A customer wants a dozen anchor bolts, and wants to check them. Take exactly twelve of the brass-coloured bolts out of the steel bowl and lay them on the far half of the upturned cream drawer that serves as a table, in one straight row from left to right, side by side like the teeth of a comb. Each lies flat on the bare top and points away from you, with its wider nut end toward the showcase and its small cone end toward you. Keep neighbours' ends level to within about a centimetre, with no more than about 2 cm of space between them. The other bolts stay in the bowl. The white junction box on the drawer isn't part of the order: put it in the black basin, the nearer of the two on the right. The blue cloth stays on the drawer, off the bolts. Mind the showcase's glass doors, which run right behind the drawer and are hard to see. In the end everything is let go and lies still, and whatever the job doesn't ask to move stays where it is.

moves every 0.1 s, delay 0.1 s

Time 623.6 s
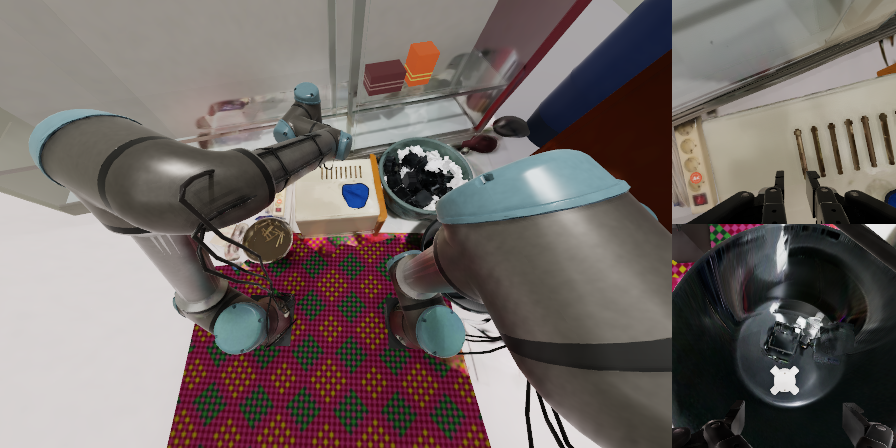C567 R650667288500600499510501599087 L482670389500600499598499483023

L479458478
L484468483
L489479489
L494487493
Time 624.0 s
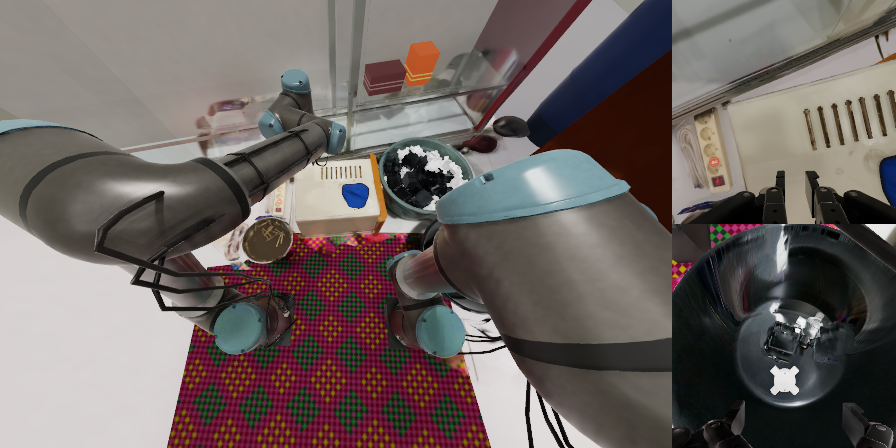C567 R650667288500600499510501599087 L476659384500600500598500481022

L497492496
L499495498
L499497499
L500498499
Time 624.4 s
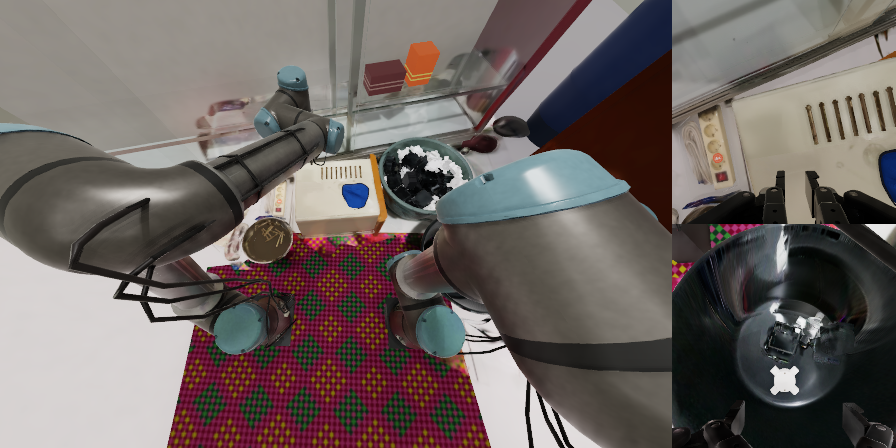C567 R650667288500600499510501599087 L475657383500600500598500481022

hold
hold
hold
L494503498500501500500
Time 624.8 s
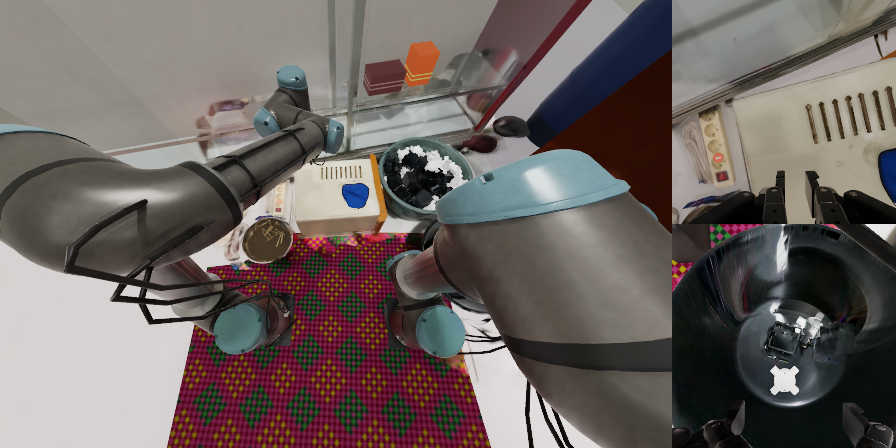C567 R650667288500600499510501599087 L475657383500600500598500481022

L478514492500503500500
L453528481500507500500
L426545466500511499500
L401560446500514499500
L417550452500512499500
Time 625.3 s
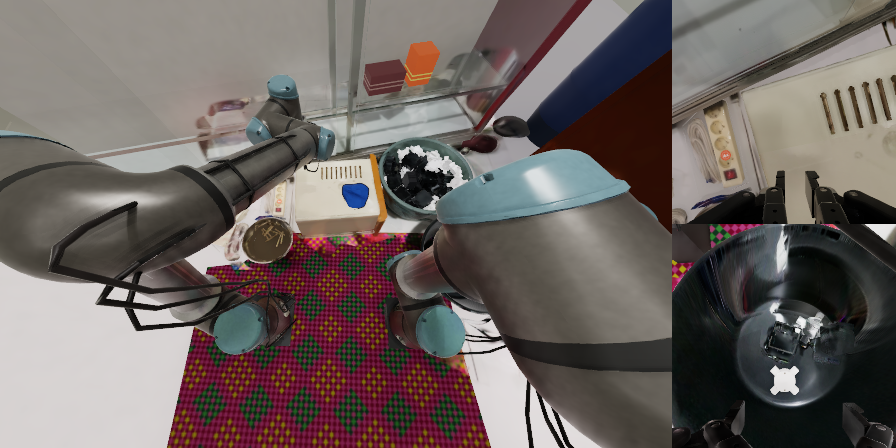C567 R650667288500600499510501599087 L465663379500600500597500476022

L406557434500514500500
L399561416500516500500
L419550429500513500500
L413554410500515500500
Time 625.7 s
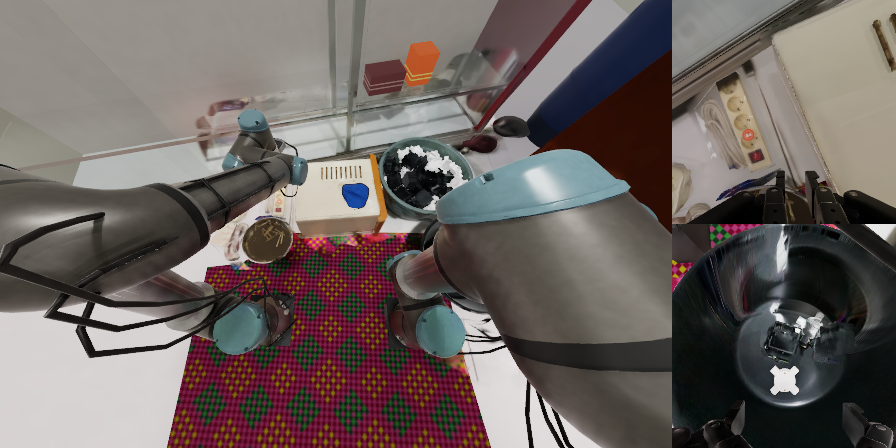C567 R650667288500600499510501599087 L439678361500600500593500464022

L415554396500516500500
L434542414500513500500
L437541403500514500500
L445537402500513500500
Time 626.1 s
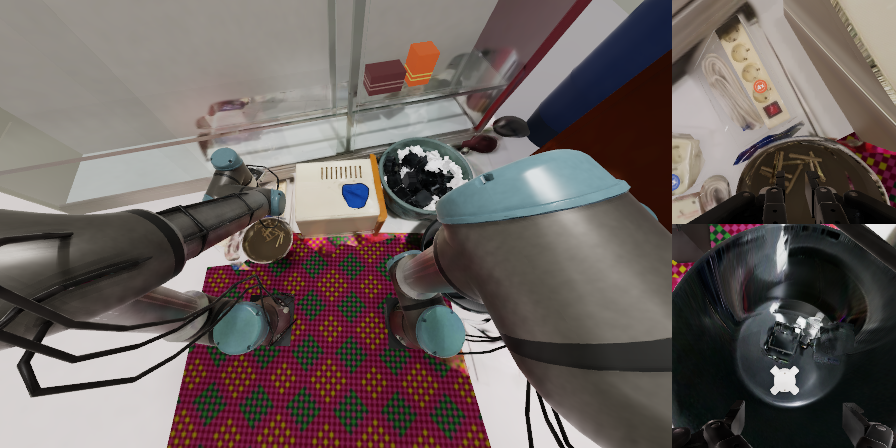C567 R650667288500600499510501599087 L422689342500600499589500454022

L453533405500512500500
L464526421500510500500
L477518445500507500500
L487510467500504500500
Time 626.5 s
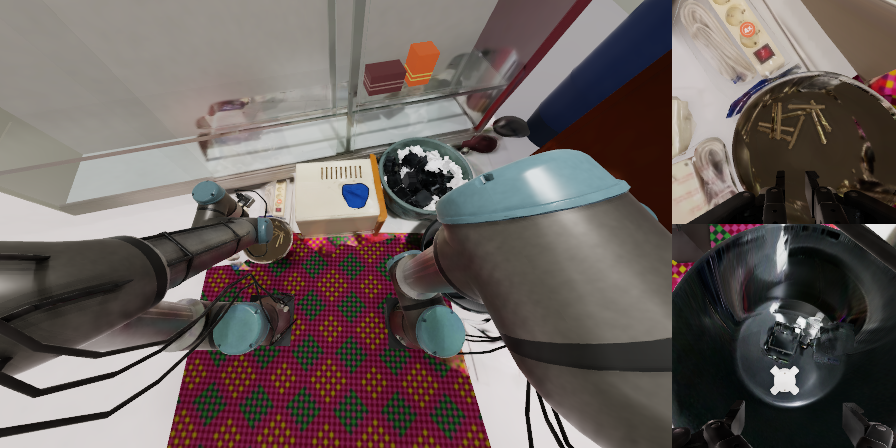C567 R650667288500600499510501599087 L411697320500600499584500445022

L493505483
L497502492
L498501497
hold
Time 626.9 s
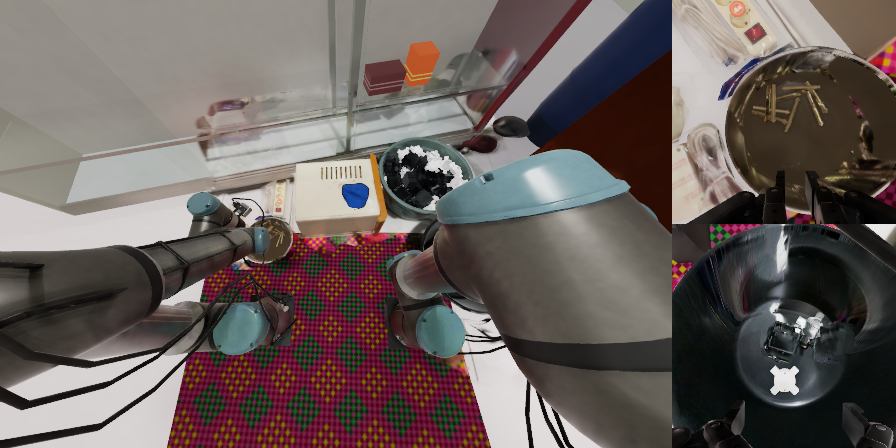C567 R650667288500600499510501599087 L408698314500600499582500443022

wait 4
L501501501
L502502502500497500500
L503503504501494499500
L505505507501489499500
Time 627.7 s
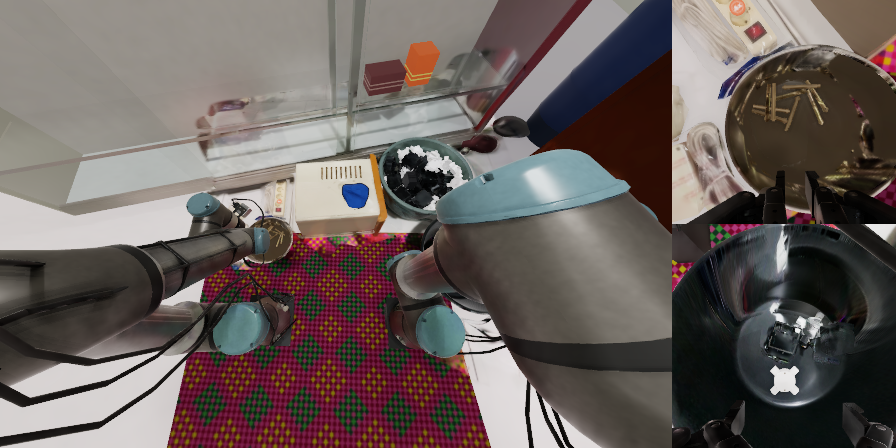C567 R650667288500600499510501599087 L408699314500600499583500444022

L508508509501485498500
L510511512501480497500
L512513514501476497500
L514516516501472496500
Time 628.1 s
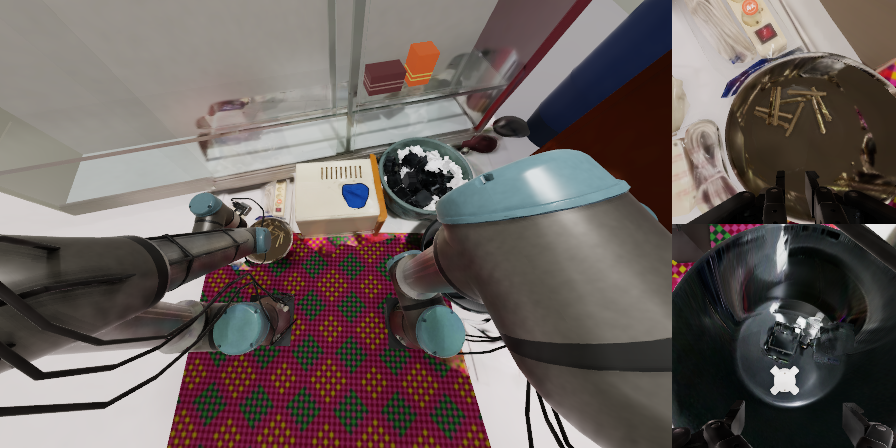C567 R650667288500600499510501599087 L410701316501600500589499454022

L516518517501469496500
L517520518501466496500
L519521519500463495500
L520523519500461495500
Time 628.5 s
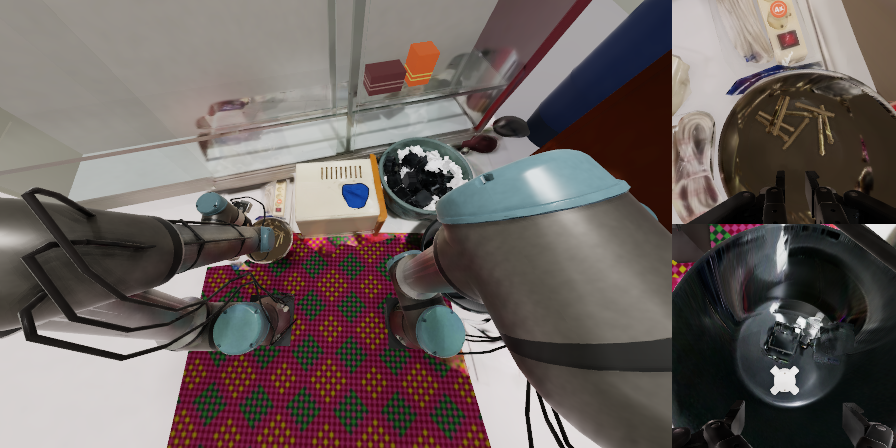C567 R650667288500600499510501599087 L413705320504600502597496477022

L521524519499460494500
L522525518499459494500
L522526517498459493500
L522526516498458493500
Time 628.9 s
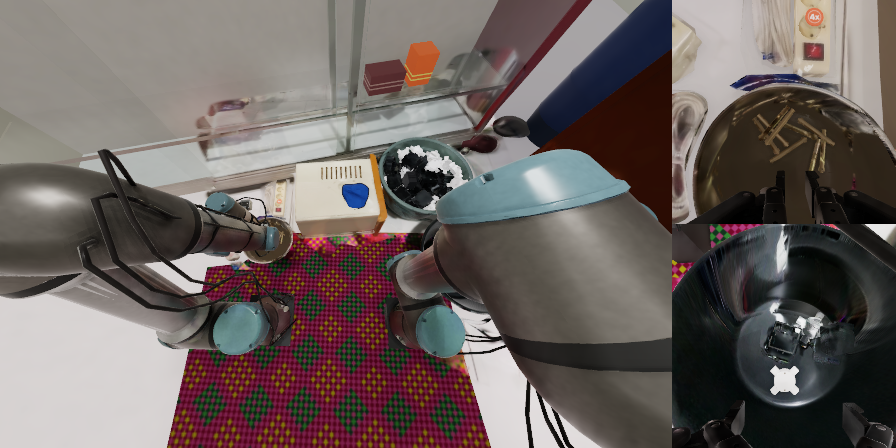C567 R650667288500600499510501599087 L418710324508600503599492510022

L522527515498459493500
L522526513497459493500
L522526512497461493500
L521525510496462493500
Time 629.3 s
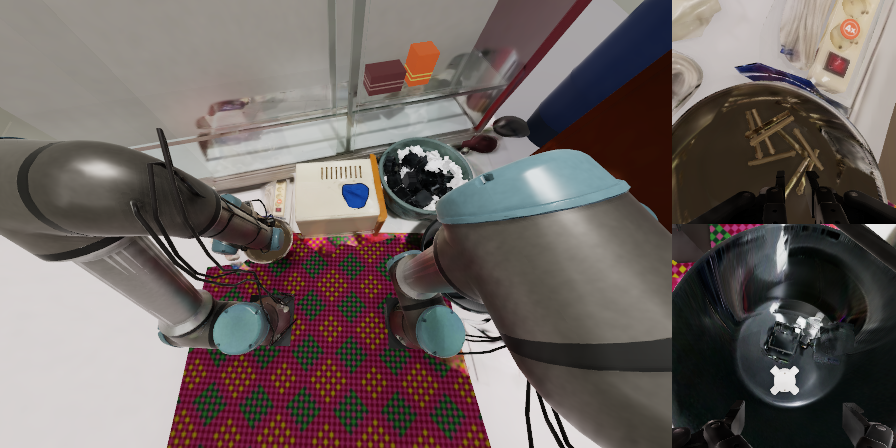C567 R650667288500600499510501599087 L423717328512599505589487543022

L520524509496465494500
L518522508496467494500
L517520506496471495500
L515518505497474495500
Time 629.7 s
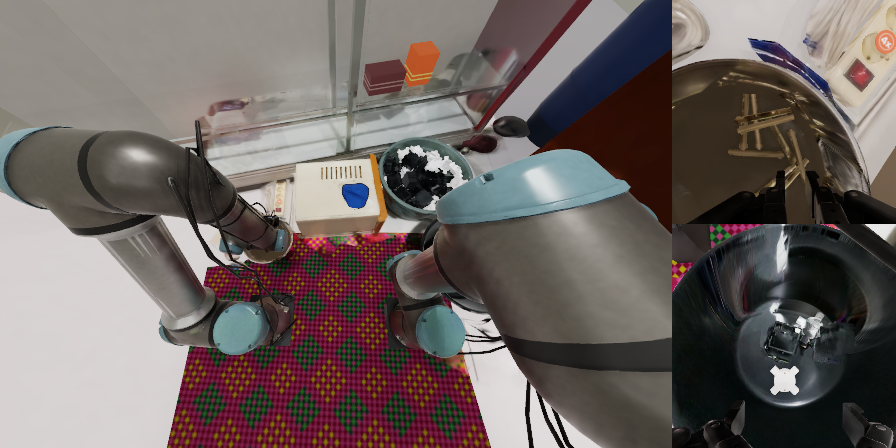C567 R650667288500600499510501599087 L428723330516599506572484568022

L513515504497478496500
L510512503498482497500
L507508502498487498500
L505505501499492498500
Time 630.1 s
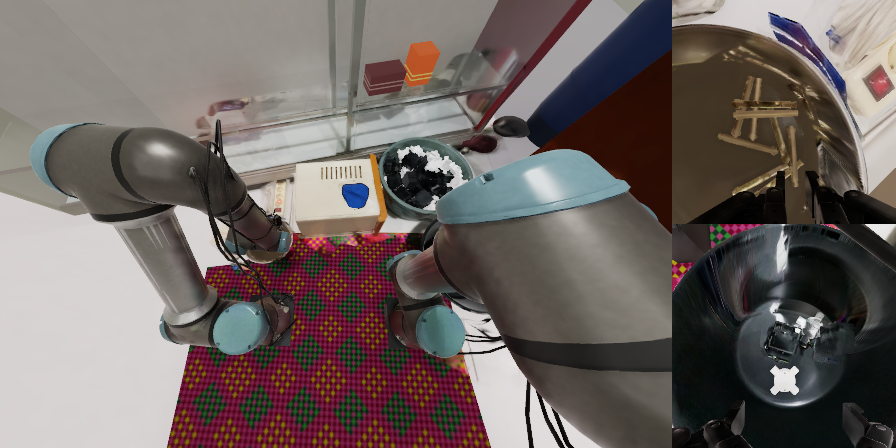C567 R650667288500600499510501599087 L431727331518598507557484581022

L503503501499496499500
L502501501
hold
hold
